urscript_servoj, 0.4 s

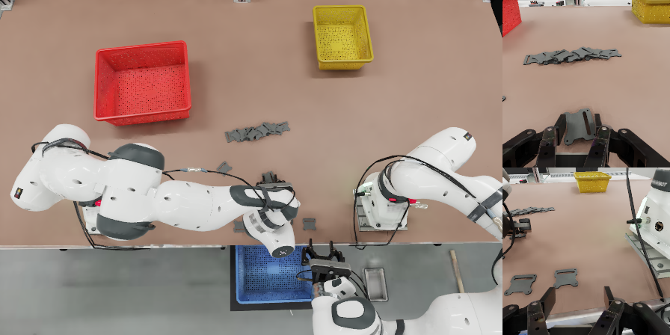R joints 36 -75 112 -125 34 96 119, -199 -272 54, 82 -11 -56, -13 -99 1, 67. L joints -114 53 12 -92 46 114 -138, 51 -98 22, 81 5 -59, 6 -100 -1, 41. Camera -249 -21 1128, 30 0 -95, -1 -100 0
servoj([0.6251, -1.3008, 1.9557, -2.1818, 0.5999, 1.6679, 2.0838]) # right
rq_move(56) # right
servoj([-1.9916, 0.9167, 0.2134, -1.6005, 0.7957, 1.9873, -2.4160]) # left
rq_move(133) # left

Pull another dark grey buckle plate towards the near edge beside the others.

servoj([0.6268, -1.3008, 1.9557, -2.1831, 0.5999, 1.6685, 2.0838]) # right
rq_move(58) # right
servoj([-2.0507, 0.9274, 0.1970, -1.5651, 0.8762, 2.0085, -2.3658]) # left
rq_move(180) # left
